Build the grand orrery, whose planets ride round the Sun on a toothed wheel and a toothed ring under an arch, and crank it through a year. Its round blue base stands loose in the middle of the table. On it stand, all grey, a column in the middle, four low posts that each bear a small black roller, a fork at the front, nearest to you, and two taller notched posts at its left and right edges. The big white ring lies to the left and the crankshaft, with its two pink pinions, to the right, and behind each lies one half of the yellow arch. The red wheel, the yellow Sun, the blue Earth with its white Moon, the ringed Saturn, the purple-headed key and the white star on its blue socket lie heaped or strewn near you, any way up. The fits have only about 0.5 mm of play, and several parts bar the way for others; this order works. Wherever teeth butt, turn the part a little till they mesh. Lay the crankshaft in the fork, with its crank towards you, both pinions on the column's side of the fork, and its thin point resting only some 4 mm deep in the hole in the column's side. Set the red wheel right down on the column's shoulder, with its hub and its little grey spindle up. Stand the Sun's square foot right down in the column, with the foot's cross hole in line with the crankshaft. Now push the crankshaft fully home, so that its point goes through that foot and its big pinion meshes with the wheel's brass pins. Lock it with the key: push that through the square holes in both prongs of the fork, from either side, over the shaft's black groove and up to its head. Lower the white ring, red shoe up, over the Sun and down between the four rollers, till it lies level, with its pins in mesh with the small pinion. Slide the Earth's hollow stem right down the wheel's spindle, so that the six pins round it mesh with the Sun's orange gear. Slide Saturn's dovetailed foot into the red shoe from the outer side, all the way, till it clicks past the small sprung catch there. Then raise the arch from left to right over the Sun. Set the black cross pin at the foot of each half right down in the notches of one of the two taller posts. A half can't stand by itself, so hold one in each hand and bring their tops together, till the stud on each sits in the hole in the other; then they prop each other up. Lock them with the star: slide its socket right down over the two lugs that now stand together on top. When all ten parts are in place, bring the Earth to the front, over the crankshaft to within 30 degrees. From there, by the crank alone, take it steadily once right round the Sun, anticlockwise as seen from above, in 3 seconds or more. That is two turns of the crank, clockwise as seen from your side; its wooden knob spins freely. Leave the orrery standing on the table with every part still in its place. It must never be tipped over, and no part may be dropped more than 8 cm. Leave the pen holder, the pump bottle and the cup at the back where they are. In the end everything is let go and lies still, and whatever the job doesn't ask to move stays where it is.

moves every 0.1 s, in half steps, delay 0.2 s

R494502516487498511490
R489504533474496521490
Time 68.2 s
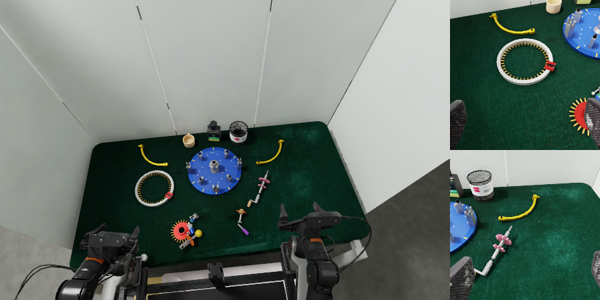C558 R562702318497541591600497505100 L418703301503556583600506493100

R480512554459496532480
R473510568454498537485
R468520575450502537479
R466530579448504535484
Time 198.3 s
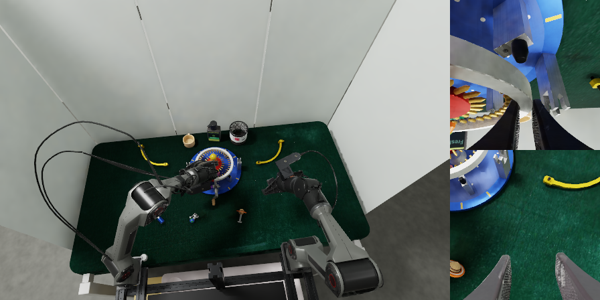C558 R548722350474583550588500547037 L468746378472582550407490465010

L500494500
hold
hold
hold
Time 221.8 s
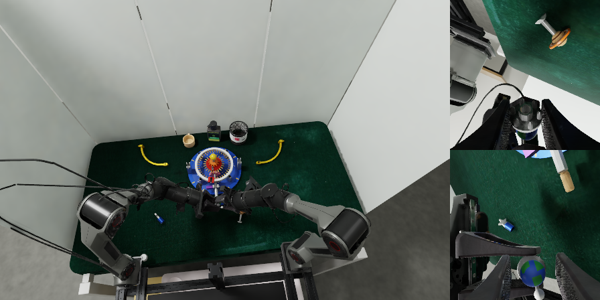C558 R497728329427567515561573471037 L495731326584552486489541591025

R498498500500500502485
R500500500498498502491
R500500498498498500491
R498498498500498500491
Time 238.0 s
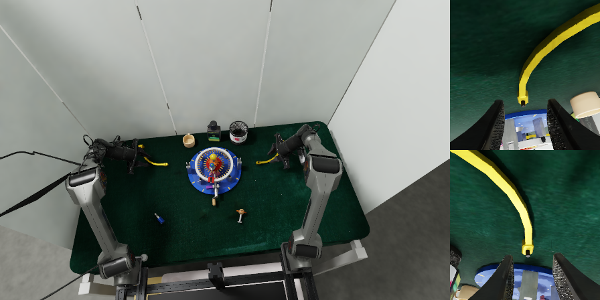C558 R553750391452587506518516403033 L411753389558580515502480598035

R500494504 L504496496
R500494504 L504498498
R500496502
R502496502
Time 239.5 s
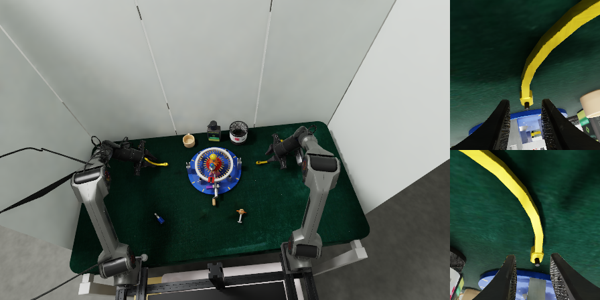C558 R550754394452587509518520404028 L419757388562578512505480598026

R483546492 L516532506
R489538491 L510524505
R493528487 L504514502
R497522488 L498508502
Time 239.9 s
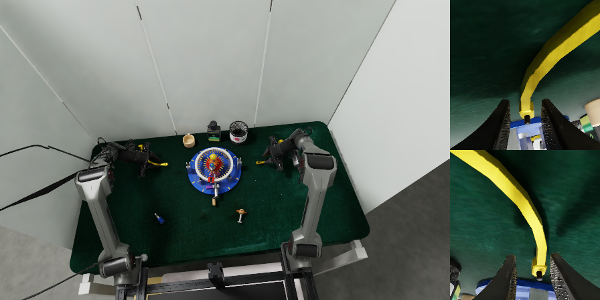C558 R547759394452587509518520404028 L423761389562578513505480598026

R497520486 L496506502
R497518488 L496506500
R499518488 L496506500
R499516490 L496506500
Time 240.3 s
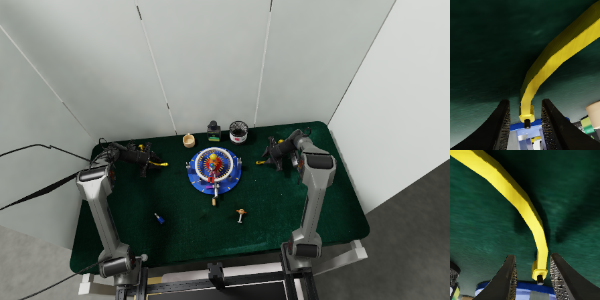C558 R547760394452587509518520404028 L423762389562578513505480598026

R499510492
R500504496
hold
hold
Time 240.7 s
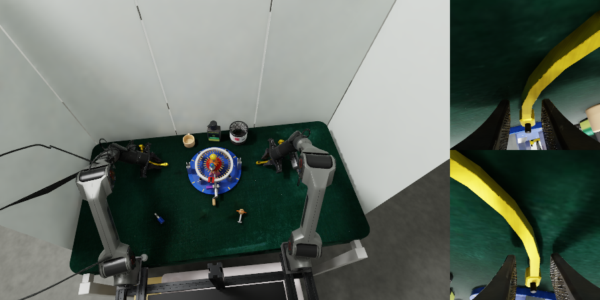C558 R547762393452587507518518403028 L423763389561578514504480598026

R500500500500500500472 L500498500500500500474
R500500500500500500472 L500498500500500500474
R500500500500500500486 L500498500500500500489
R500500500500500500493 L500498500500500500492
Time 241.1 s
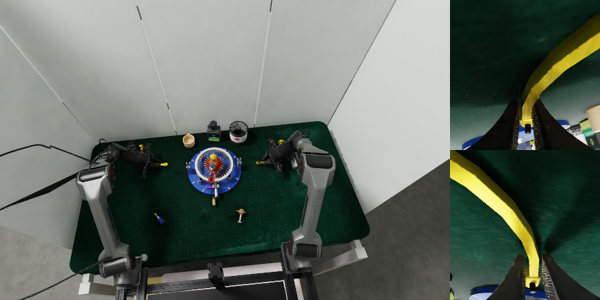C558 R547762393452587507518518403011 L423763389561578514504480598010

R500500500500500500493 L500498500500500500492
R500500500500500500493 L500498500500500500492
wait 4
L500500500500500500518
L500500500500500500518
L500500500500500500512
hold
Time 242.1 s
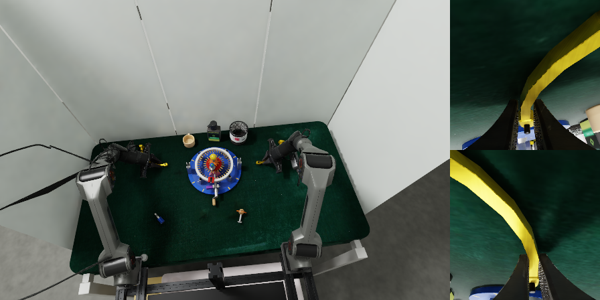C558 R547762393452587507518518403008 L423763389561578514504480598018

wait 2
L484484498500500500505
L470468495500500500505
L463454492500500500507
L457448492500500500505
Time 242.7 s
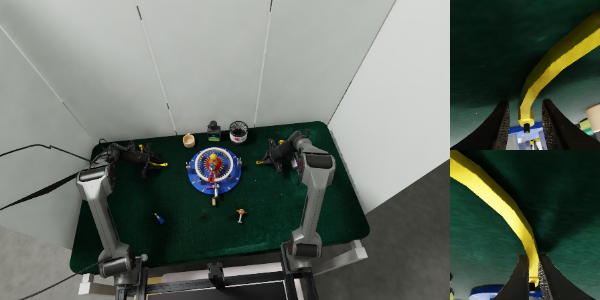C558 R547762393452587507518518403008 L422762389561578514504480598028

L461452492
L465456492
L477472494
L488484495
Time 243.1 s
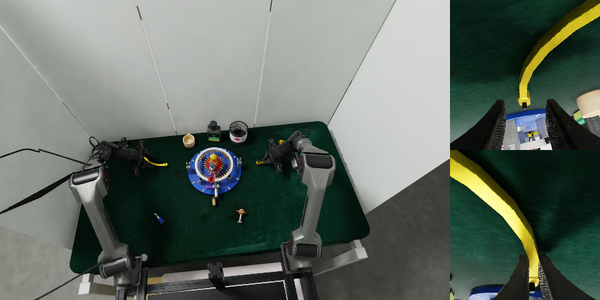C558 R547762393452587507518518403008 L416755388561578515503480598033

L494492497
L498494498
L498494498
L496494498
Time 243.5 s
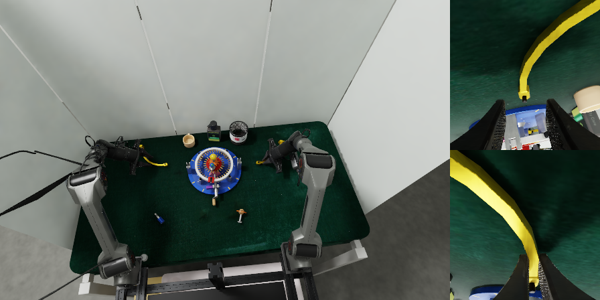C558 R547762393452587507518518403008 L414753388561578514503480598033

L498494500
L498496500
hold
hold
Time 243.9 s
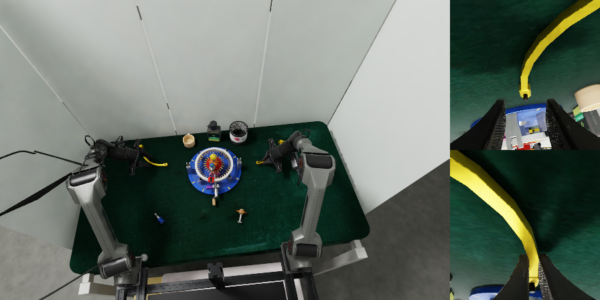C558 R547762393452587507518518403008 L414752388561578514504480598033

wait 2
L516518504500502500493
L530534505500502500493
L536542506500502500495
L538548506
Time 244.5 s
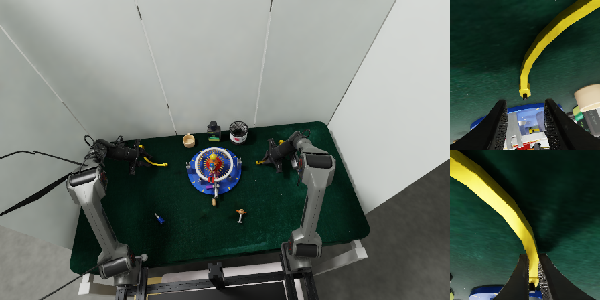C558 R547762393452587507518518403008 L414752388561578514504480598029

L536546506
L530542505
L528540505
L528538505
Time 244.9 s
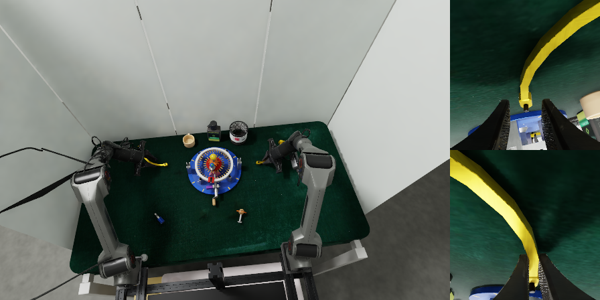C558 R547762393452587507518518403008 L419757389561578513505480598026

L522532504
L516524502
L510518499
L508516499
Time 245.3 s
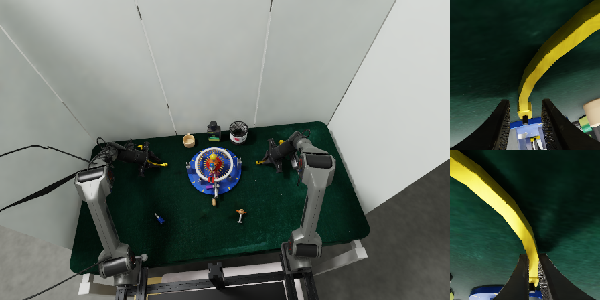C558 R547762393452587507518518403008 L422761389561578513505480598026

L508514499
L508514499
L508512499
L506508499
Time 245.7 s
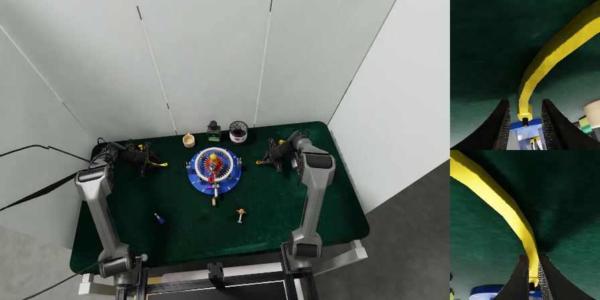C558 R547762393452587507518518403008 L422762389561578513504480598026

L502504500
hold
L500500500500500500473
L500500500500500500473
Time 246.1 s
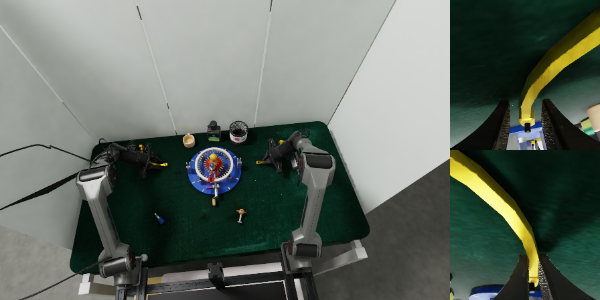C558 R547762393452587507518518403008 L423763389561578513504480598026

L500500500500500500488
L500500500500500500492
L500500500500500500492
L500500500500500500492
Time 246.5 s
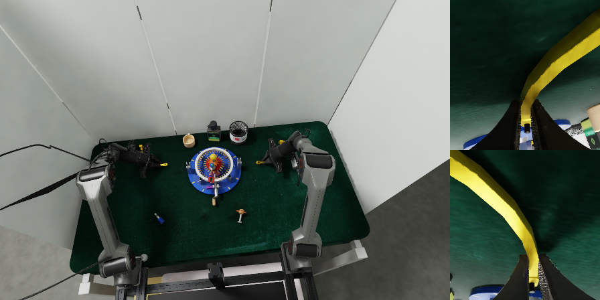C558 R547762393452587507518518403008 L423763389561578513504480598008

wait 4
R500478500 L500478500
R500456500 L500456498
R496440498506496499493 L506440499504502502492
R490428501515492495493 L513428495510504505492
R480426502535484490493 L527430493526510517492
R470432499550478483493 L537434492542514526492
R466438499561474474493 L543440492554520538492
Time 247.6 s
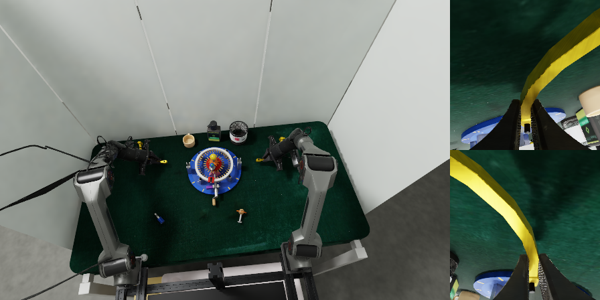C558 R546754392453588509519521404008 L424755389560579516505477597008

R467440505567474473493 L543442496560520540492
R467442505568472469493 L541446496560522542492
R467444507568470467493 L538448498558522544492
R467446507566470465493 L536452498555524548492
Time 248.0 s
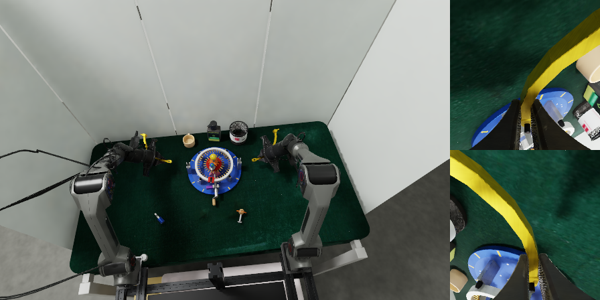C558 R540746389461587529537543418008 L432747386547583531523455586008

R469446507564470462493 L536452498553524548492
R469448507562470460493 L536456498551524549492
R469450507561470458493 L536458500551526551492
R469452505559470456493 L536460500549526553492
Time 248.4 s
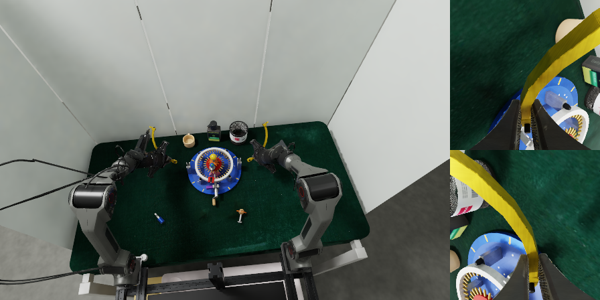C558 R532740388470580553562558447008 L440740384531580551551441562008

R469454505557472454493 L536462498547526555492
R467456505555472449493 L536464498542524557492
R467460505556472447493 L536466498542524559492
R469462507554476447493 L536470500538522562492
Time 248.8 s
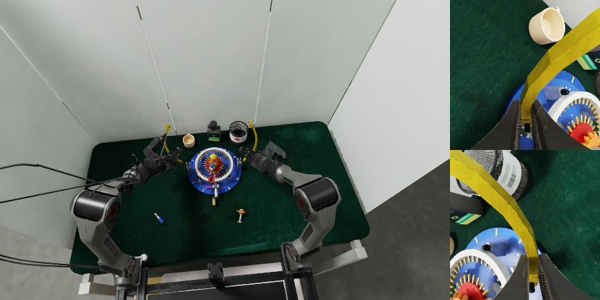C558 R527737387477571567581552473008 L447737383519575564574446541008

R469466507552478445493 L536472502534520564492
R470474503548478441493 L534474498529518565492
R472478499546482440493 L531482495525516567492
R482492500537488456493 L520496498519510550492
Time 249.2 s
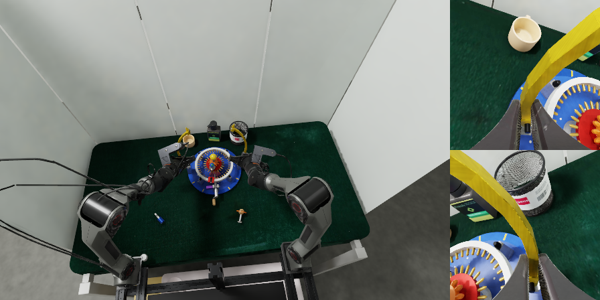C558 R521734386484556581595531498008 L454734382506565576594470519008

R490506501527492471493 L512508501515504532492
R498504502516496486493 L503504506511500513492
R498496504511498493493 L501494508510500505492
R497488506508500499493 L499488508508500501492
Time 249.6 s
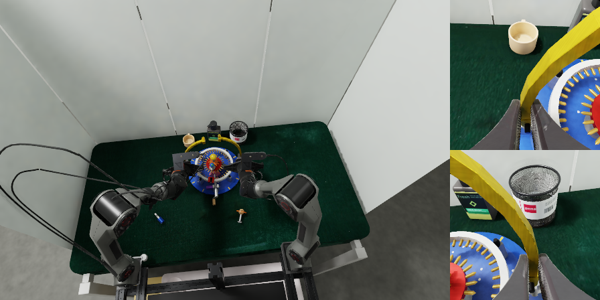C558 R518736385489546588599506509008 L458736380494559580599495510008

R497486506508500501493 L499490506
R497486506506500501493 L499490506
R497486506506500501493 L499490506
R497488506 L500492504
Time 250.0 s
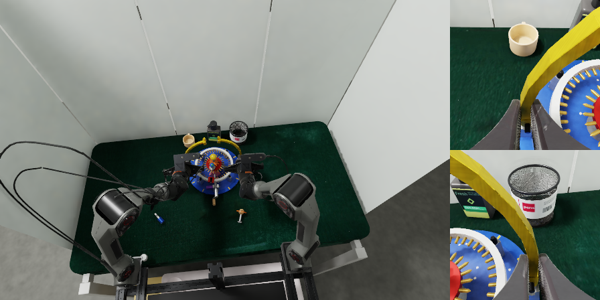C558 R518736385490545589599504509008 L458736380494558581599496510008

R498490504 L500494504
R498492504 L500496502
R498494502
R498496502
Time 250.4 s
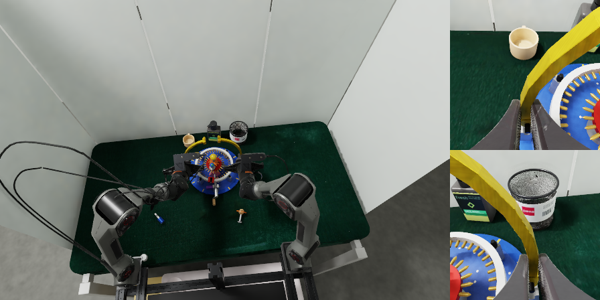C558 R518735385490543590599504509008 L458735381494556582599496510008

R498496502
R498496502
R498496502
R498496502
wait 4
R502508498500500498493 L500506502498502500492
R500518496498498496493 L498514502496504502492
R504522496 L498520502
R506528497 L498526500
R508528497 L498528498
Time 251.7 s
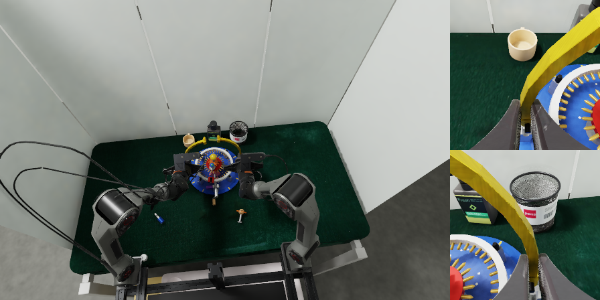C558 R517735386489542590599504510008 L458735381494556583600497509008

R510526497498502496493 L496526498
R511524495 L496522498
R513524495 L494520497
R511524495 L496520496
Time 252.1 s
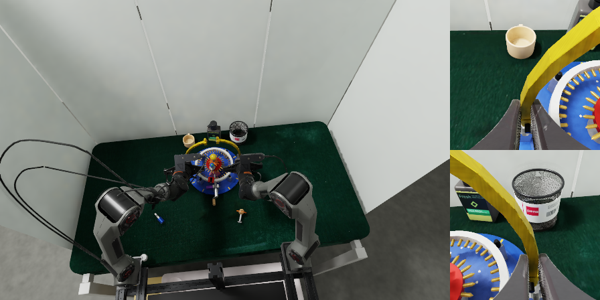C558 R517737386489542590599504511008 L458737381495556583600497508008

R507524493500500496493 L498520496498500502492
R507524493502500496493 L496520496502500504492
R507524493505500494493 L494522495504500504492
R507526495505500494493 L497522494505500507492
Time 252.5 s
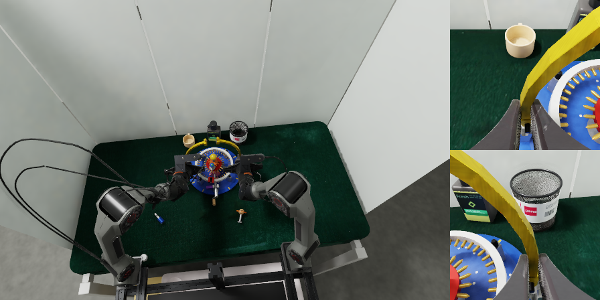C558 R517737386489540591599503510008 L458738382495556583600497508008

R505528494503500494493 L501518494505500507492
R503530494503500494493 L502516496505500507492
R503532494503500494493 L502516496506500505492
R502536496499500494493 L500518496503500506492
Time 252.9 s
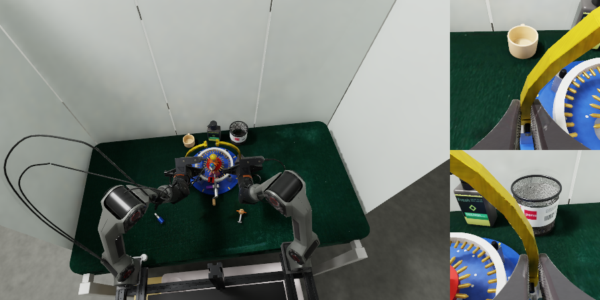C558 R517737386490535593599501511008 L458740381493552585600499508008

R502540496495500493493 L500520498501500506492
R502540496493498493493 L500516498
R502540496490498495493 L500512498
R502540496488500495493 L500508498
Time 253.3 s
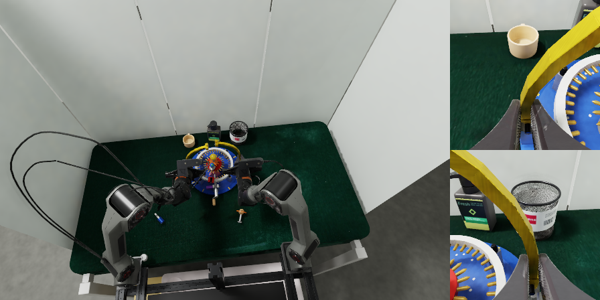C558 R517737386491530595599499510008 L458742381492550586600501508008

R503540494488500497493 L500508500
R503540494488500497493 L500508498
R505540494486500497493 L500506498
R503540494486500497493 L500506498
R503542494486500497493 L500506498
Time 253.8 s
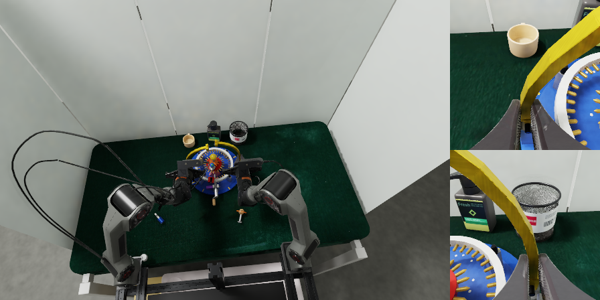C558 R517737386491529595599498510008 L458742381492550586600502508008

R503540494488500497493 L500504500
R503538494488498497493 L500504500
R503538494486498497493 L500504500
R503540494486498497493 L500504500
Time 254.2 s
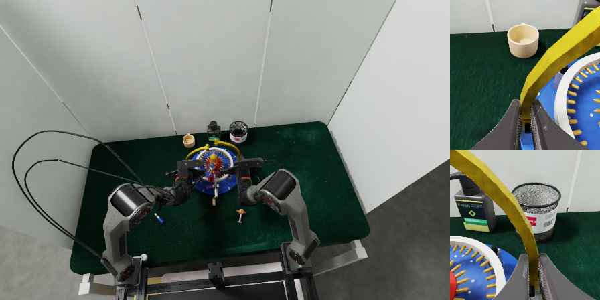C558 R517737386491529595599498510008 L458742381492550586600502508008

R503540492486498497493 L500504500
R503540492486498497493
R503540492486498497493 L500504498
R503540492486498497493
R505540492486500497493
R503540492486498497493
R503530494488498497493
R502522496490500497493
R502514496492500497493
R500508498494500499493
R500500498496500500493
R500492500498500500493
R504488500498500502493
